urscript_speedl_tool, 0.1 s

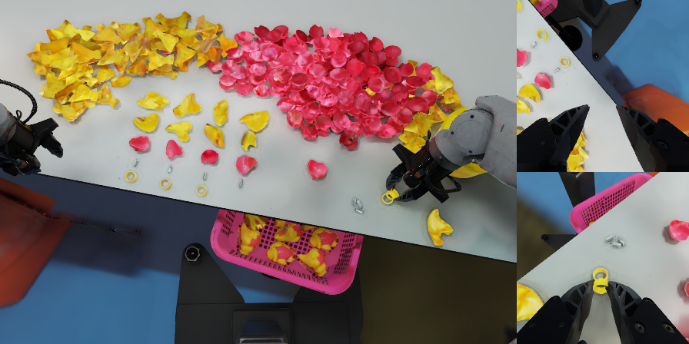R 310 825 227, -34 91 -24, -58 0 81, 23. L -453 721 266, 0 100 0, -77 -1 -63, 43. Camera 853, -1 95 32, 100 1 0

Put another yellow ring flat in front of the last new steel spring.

speedl(in_tool([0.024, -0.014, -0.057, 0.00, 0.00, 0.00]), a=5) # right
rq_move(255) # right
speedl(in_tool([0.000, 0.000, 0.000, 0.00, 0.00, 0.00]), a=5) # left
rq_move(116) # left
